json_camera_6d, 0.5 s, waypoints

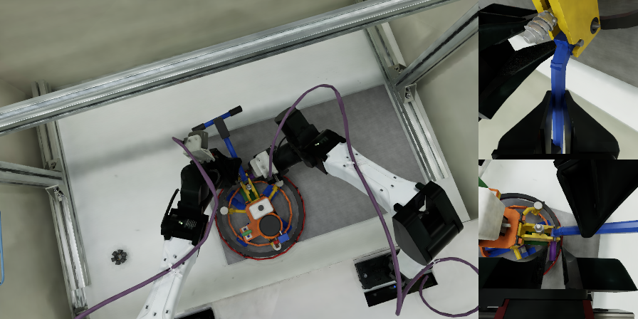R 42 38 877, -78 46 42, -49 -87 4, 29. L -13 3 830, 38 -67 64, -79 12 60, 14. Camera 956, 0 -19 -98
{"right": {"position": [0.042, 0.038, 0.877], "rotation": [-0.380, 0.175, -0.908, -0.495, -0.868, 0.040], "gripper": 0.029}, "left": {"position": [-0.013, 0.003, 0.830], "rotation": [0.480, 0.734, 0.481, -0.789, 0.121, 0.603], "gripper": 0.014}}

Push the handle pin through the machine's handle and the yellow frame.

{"right": {"position": [0.072, 0.020, 0.854], "rotation": [-0.430, 0.160, -0.889, -0.472, -0.879, 0.070], "gripper": 0.030}, "left": {"position": [-0.016, 0.003, 0.829], "rotation": [0.477, 0.736, 0.481, -0.785, 0.110, 0.610], "gripper": 0.000}}
